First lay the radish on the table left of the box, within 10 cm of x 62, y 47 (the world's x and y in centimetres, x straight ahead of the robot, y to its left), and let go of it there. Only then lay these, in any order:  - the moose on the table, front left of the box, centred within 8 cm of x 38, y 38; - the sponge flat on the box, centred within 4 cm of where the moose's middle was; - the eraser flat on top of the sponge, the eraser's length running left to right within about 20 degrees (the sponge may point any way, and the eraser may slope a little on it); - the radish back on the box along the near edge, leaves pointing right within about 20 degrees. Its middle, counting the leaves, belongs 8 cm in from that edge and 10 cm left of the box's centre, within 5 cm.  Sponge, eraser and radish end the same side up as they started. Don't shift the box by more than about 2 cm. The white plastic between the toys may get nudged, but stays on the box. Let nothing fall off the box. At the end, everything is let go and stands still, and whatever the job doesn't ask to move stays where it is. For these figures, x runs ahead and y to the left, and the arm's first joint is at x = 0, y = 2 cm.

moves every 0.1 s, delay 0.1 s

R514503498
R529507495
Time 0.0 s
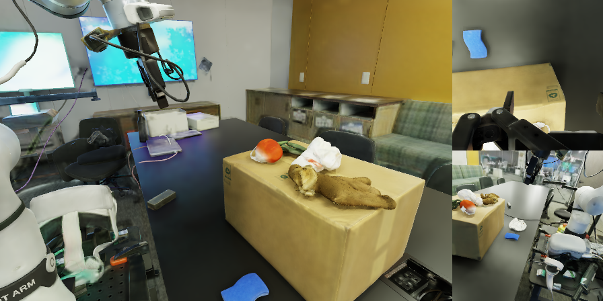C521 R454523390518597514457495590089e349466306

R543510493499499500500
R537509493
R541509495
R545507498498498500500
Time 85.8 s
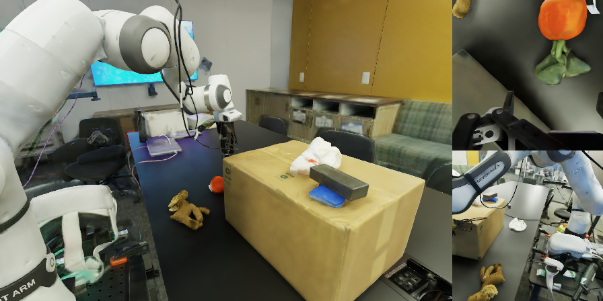C521 R497597478512599495519503598089e441487380

R496538516503491499500
R498534514503492500500
R499530512502493500500
R499527511502494500500
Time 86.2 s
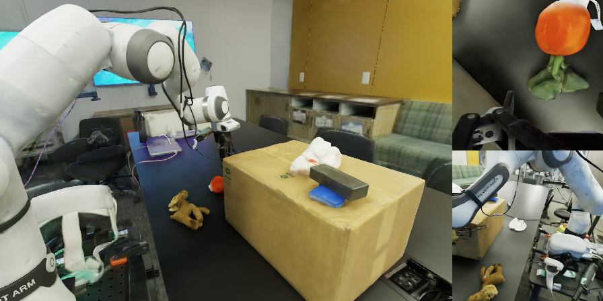C521 R494607480513599496512502599089e441492383

R500523511502495499500
R500520510503495499500
R500518510503495499500
R500517509503496500500
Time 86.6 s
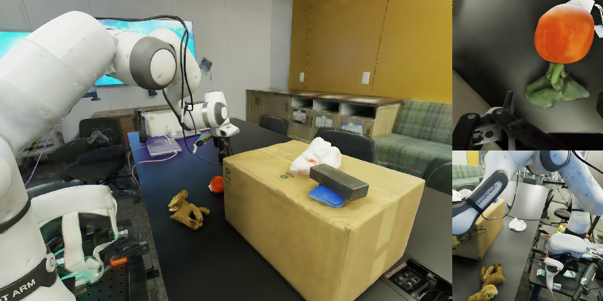C521 R493612481513599496510502599089e442495385

R500517508502496500500
R500517508502496500500
R501515509502496500500
R501513509503496500500
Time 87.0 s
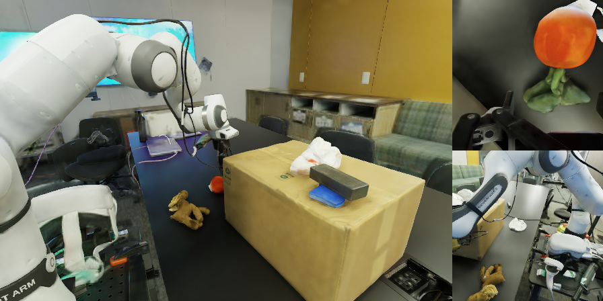C521 R492615482513599496509503600089e442496386

R502510508503496500500
R503509507503496499500
R503508507502497499500
R502508506502497500500
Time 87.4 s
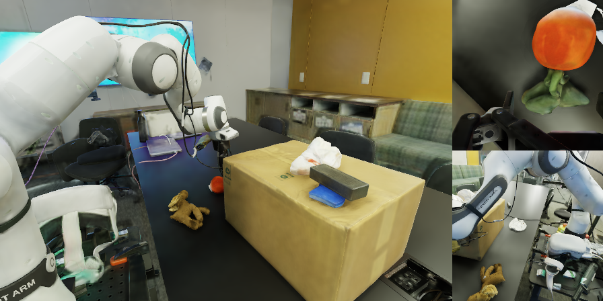C521 R492616482514599497508502600089e442497386

R501508505502498500500
R501506504
R500503502
hold
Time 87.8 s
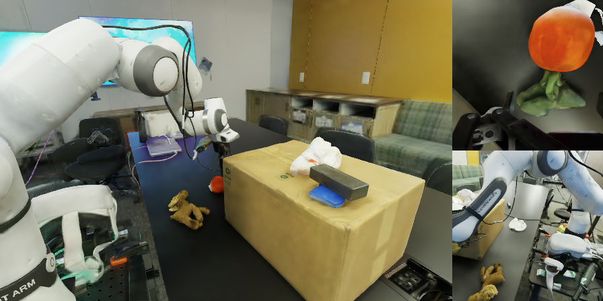C521 R493618484514599499506500600089e442498387

R500498501
R500498500
hold
hold
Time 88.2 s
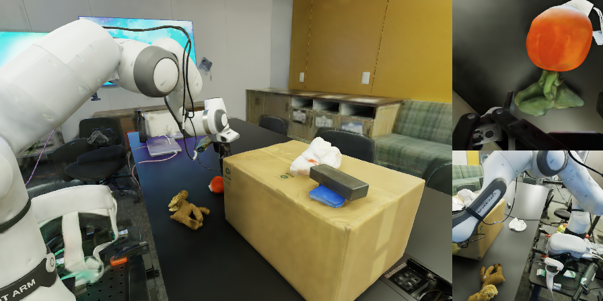C521 R493618484514599500506500600089e442499387

R499499498
R499499499
R498499499
R498499499
R498499499
R499499499
R499499498
R499499498
R499499498
R499499498
R499499498
hold
R500514498499500500480
R501529499499501500480
R500533499499501500484
R502539502500501500493
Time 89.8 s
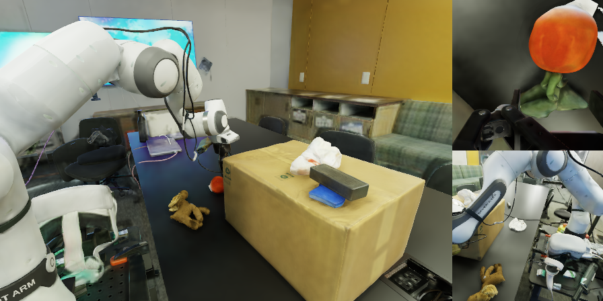C521 R493620483514599498506501600072e442500387

R505540507
R507536510503501499500
R508532511503501499500
R507523511503501499500
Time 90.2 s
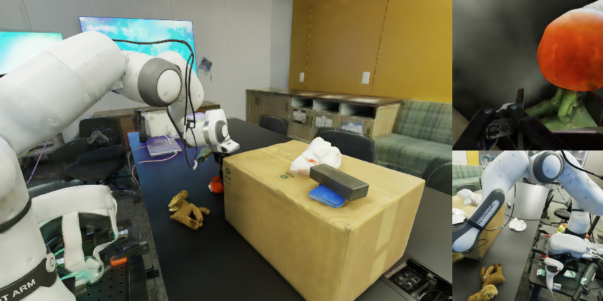C521 R493630481513599496506503600069e443505389

R506514511503501499500
R505508511503501499500
R504505511503501499500
R504505510503501499460
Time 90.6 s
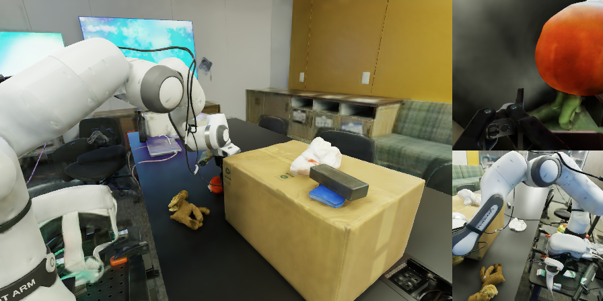C521 R493634481513599497506503600069e444508390

R503506509502501499460
R502506507502501499460
R502505505501501499460
R502503503501501499460
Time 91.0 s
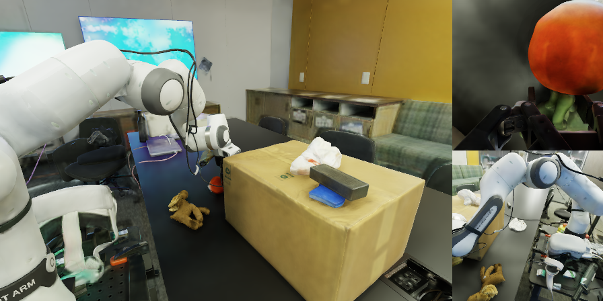C521 R494634483513599498507501600042e444509390

R502501501500500499462
R501500500500500500471
R501500499500500500471
R500500499500500500471
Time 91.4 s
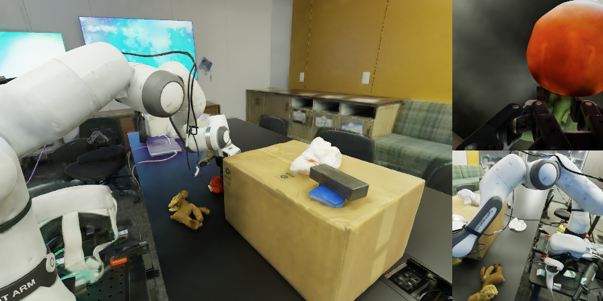C521 R494635484514599499507500600029e444510391

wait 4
R500491499
R500482499
R500459499500502500490
R499436498500503500490
R497419495499508501490
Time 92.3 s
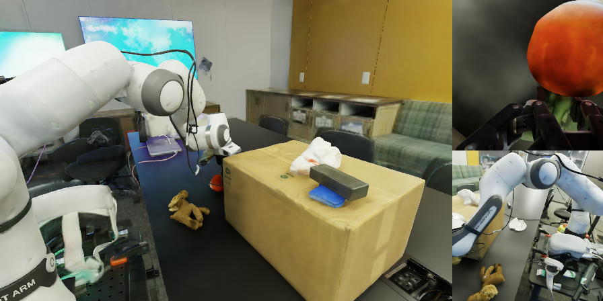C521 R496631486515599500508499600028e443509390

R493411490498512502490
R490410485497516503490
R488412483497517504490
R489416482497518504490
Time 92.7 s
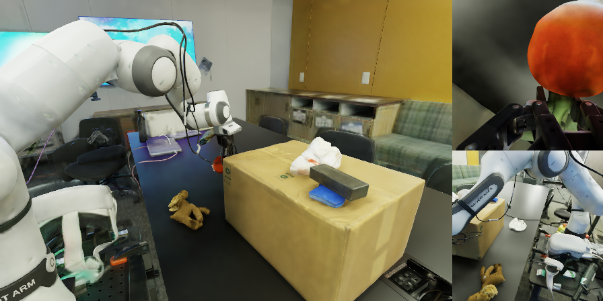C521 R498610488517599500517497598028e441499388

R490418482498519504490
R495420480498519504490
R500421480498519503490
R509424475498519503490
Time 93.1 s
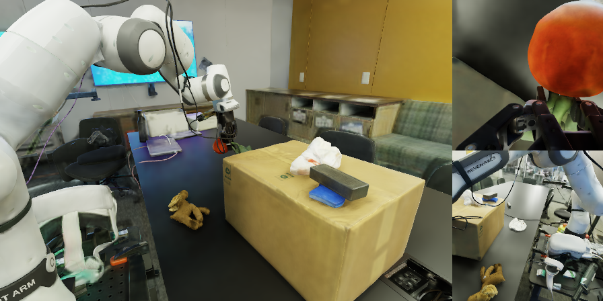C521 R499583485515599496538498593028e437487384

R515428472499519503490
R523439463499519504490
R529448455499519504490
R528463453500517505490
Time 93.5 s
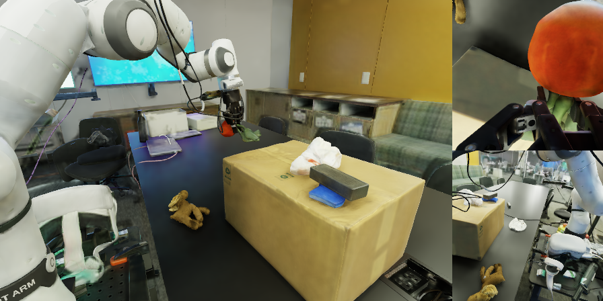C521 R505565479516599493553498585028e435481380

R523474454500515505490
R517481456500513505490
R505487468500509504490
R500490466500509504490
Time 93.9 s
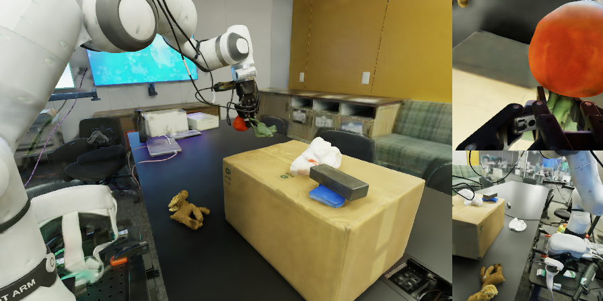C521 R518556466514599491567498575028e437478375

R498491461500510504490
R501491453500511504490
R498492460500508504490
R495494458501509504490
